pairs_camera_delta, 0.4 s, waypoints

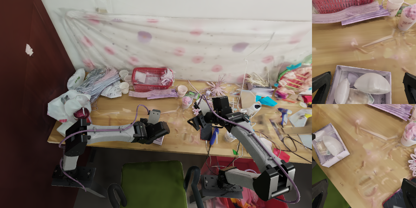R 209 71 897, -52 5 85, 74 -47 48, 89. L -7 99 935, 16 -30 94, 98 17 -11, 88. Camera 997, 3 -57 -82

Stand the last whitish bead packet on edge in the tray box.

done
